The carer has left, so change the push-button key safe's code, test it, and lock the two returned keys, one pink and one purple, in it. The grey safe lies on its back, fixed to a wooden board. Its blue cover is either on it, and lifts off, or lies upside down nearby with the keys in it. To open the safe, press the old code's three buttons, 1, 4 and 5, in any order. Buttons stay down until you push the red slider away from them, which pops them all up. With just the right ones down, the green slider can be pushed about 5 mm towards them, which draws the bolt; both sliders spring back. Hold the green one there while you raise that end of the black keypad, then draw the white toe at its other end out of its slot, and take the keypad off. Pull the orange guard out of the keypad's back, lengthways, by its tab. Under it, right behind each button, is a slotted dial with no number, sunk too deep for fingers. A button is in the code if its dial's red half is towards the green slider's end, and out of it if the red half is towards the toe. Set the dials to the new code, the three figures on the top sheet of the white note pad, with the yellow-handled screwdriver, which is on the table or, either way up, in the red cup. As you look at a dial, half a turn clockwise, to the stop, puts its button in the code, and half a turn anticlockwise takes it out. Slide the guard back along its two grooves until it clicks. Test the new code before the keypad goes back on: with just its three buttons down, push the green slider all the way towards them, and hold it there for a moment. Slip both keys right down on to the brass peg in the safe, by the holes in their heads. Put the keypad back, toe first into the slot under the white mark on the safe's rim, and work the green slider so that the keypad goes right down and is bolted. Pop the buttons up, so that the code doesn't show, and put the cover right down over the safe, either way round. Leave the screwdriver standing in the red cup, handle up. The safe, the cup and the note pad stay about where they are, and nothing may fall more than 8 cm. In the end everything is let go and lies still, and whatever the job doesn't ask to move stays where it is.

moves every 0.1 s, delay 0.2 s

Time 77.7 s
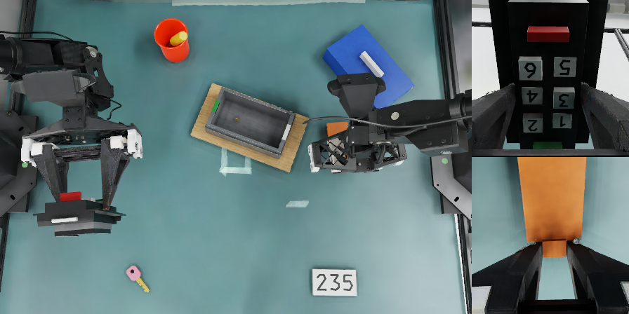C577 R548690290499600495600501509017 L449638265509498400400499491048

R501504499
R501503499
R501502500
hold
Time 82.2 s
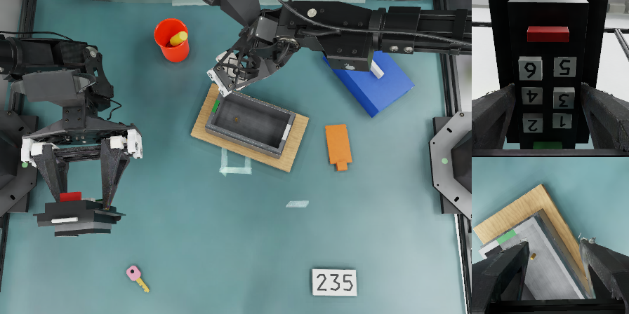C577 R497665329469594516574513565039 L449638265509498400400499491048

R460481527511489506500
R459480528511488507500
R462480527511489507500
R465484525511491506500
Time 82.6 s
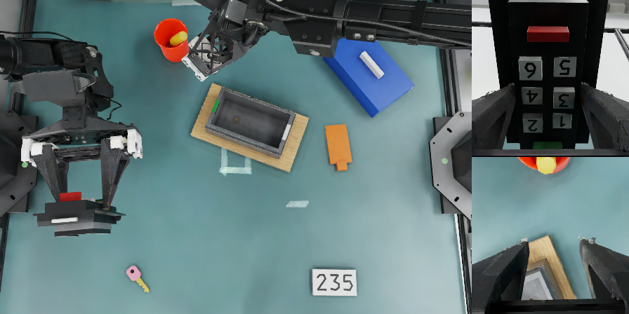C577 R486664337465591521565508575039 L449638265509498400400499491048

R469486523510492506500
R472487519508493506500
R480484512506496506500
R487488507504498506500
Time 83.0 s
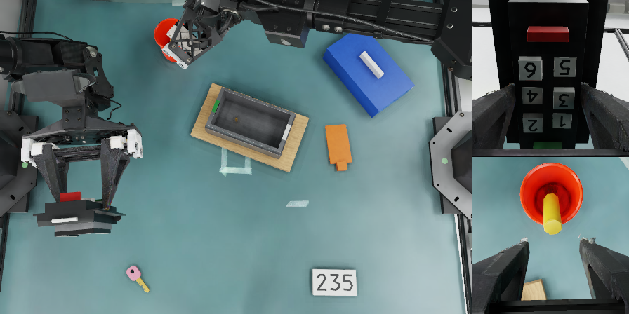C577 R477665345460588526556501583039 L449638265509498400400499491048

R491491504503499505500
R493494502502499505500
R495496502502500504500
R496496501502499503500
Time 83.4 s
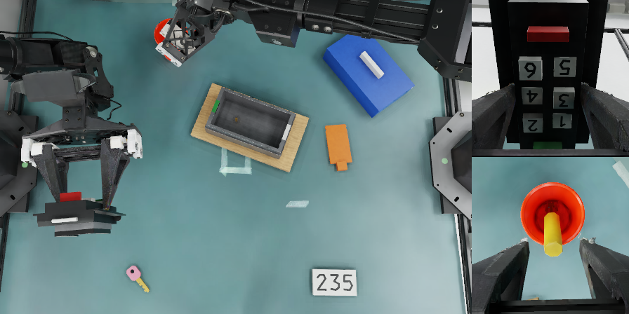C577 R474667347458586528554500584039 L449638265509498400400499491048

R496495502501500503500
R496495501501500503500
R496496501501500503500
R496492501501500504500
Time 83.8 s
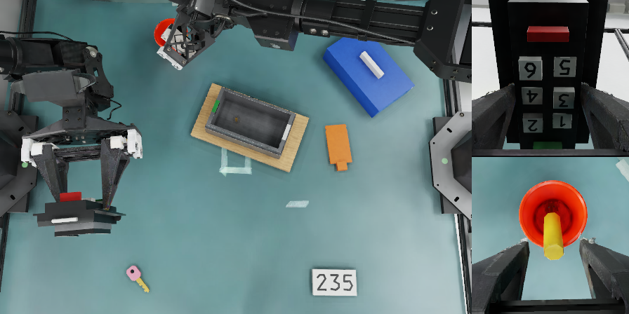C577 R473670347458586528554499584039 L449638265509498400400499491048

R496489501501500504500
R496488501501500503500
R496485502501500504500
R496486502501500503500
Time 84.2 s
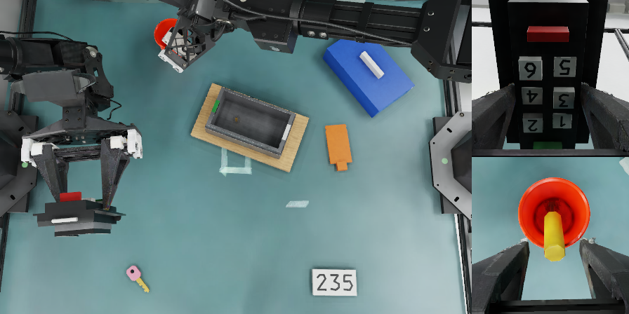C577 R473672347458586527554499584039 L449638265509498400400499491048

R496485502502500503500
R496486501502500503500
R497487501501500503500
R496487500501500503500
R497488501
R497490500
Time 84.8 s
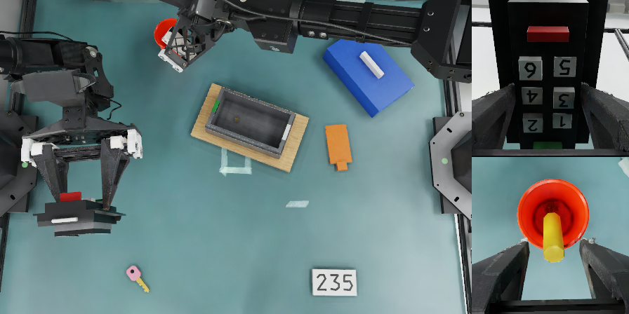C577 R473672347457586528554499584039 L449638265509498400400499491048

R498494500
R499497500
hold
hold
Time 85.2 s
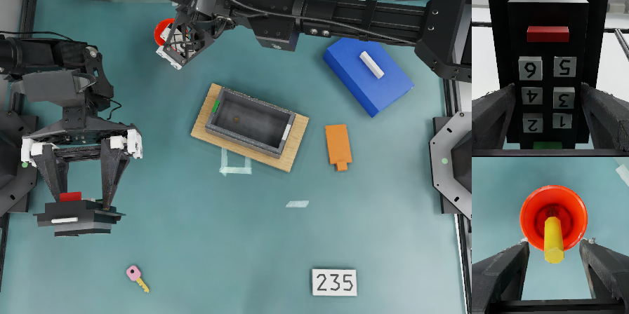C577 R473669347456585529554500584039 L449638265509498400400499491048

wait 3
R499502500501498500500
R498503500502496500500
R499506500501497499500
R500509500
R501512500
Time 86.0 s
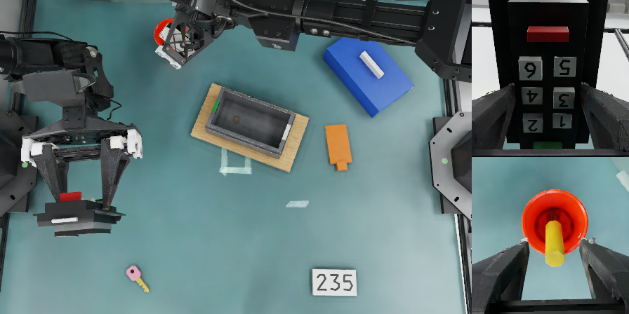C577 R472669347454584529552499585039 L449638265509498400400499491048

R502515500500499497500
R502518499499499496500
R502519499499500496500
R502519499499499496500
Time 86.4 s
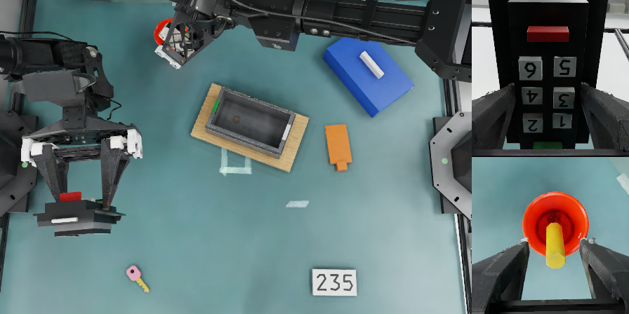C577 R472668348454584529552499586039 L449638265509498400400499491048

R502517500499499497500
R502516500
R502515499
R502516499499500497500
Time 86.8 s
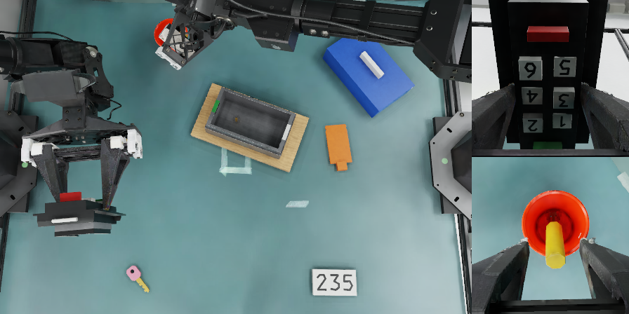C577 R472669347454584529551499586039 L449638265509498400400499491048

R502516499499500497500
R502513499
R501507501
R501505500
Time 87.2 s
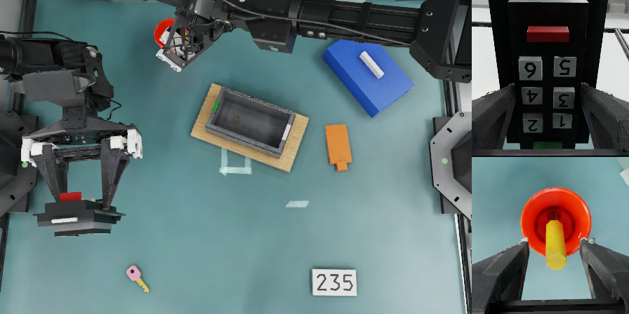C577 R472672347456585528551498586039 L449638265509498400400499491048

R501502500
hold
hold
R500500500500500500461
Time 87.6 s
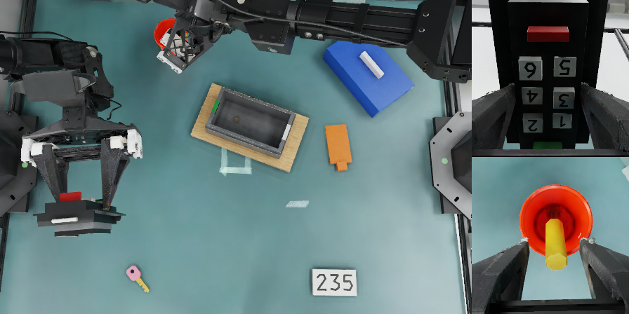C577 R472673347456585528551498586039 L449638265509498400400499491048

R500500500500500500461
R501501500500500500476
R501501500500500500485
R500500500500500500485
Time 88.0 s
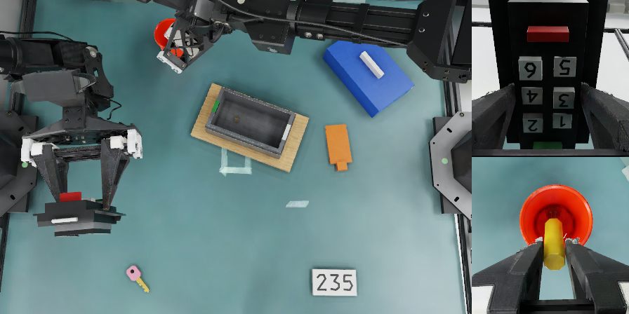C577 R472673347456585528551498586015 L449638265509498400400499491048

R501500500500500500485
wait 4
R503488499
R504477498499501501490
R506463497
R504451497501500502490
R503445498
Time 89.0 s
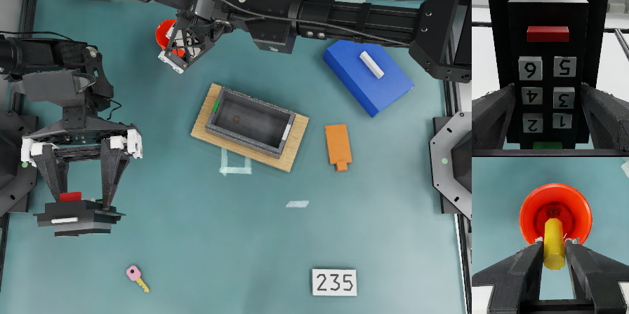C577 R473672347457586527551498586015 L449638265509498400400499491048

R507446493501503501490
R512449485500505499490
R510457483500505499490
R514466477501507499490
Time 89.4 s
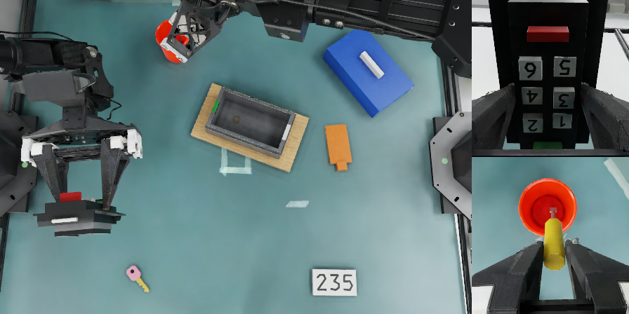C577 R479658345462588528555497584015 L449638265509498400400499491048

R520473474501510498490
R525478472501511496490
R527482469503511495490
R529483469504512495490
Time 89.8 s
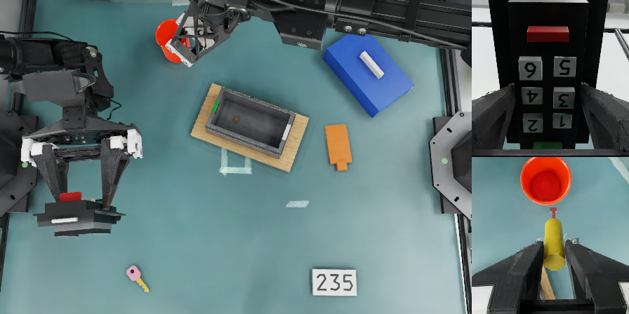C577 R485651337469590532564494577015 L449638265509498400400499491048

R529484470504512495490
R530484471506512496490
R530485471507512496490
R529485470508511497490
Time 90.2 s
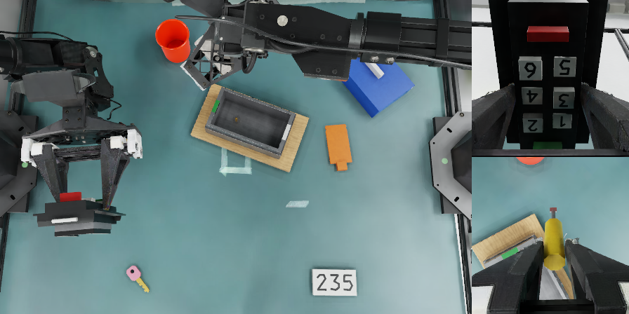C577 R496647327481590540575487565015 L449638265509498400400499491048

R526489468510509497490
R524492466511508497490
R522495464512508497490
R515495476508505498490
